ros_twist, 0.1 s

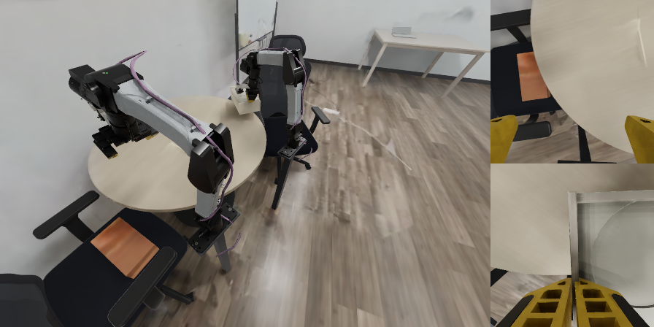R 357 -350 144, 8 12 -99, 83 -56 0, 2. L 271 360 303, 48 2 -88, 2 -100 -2, 94. Camera -254 450 660, 42 -53 -74, -77 -64 2

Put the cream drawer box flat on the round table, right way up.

right_twist: {linear: {x: 0.018, y: 0.096, z: -0.047}, angular: {x: 0.03, y: -0.01, z: 0.46}}
right_gripper: {position: 0.000}
left_twist: {linear: {x: 0.000, y: 0.000, z: 0.000}, angular: {x: 0.00, y: 0.00, z: 0.00}}
left_gripper: {position: 0.094}
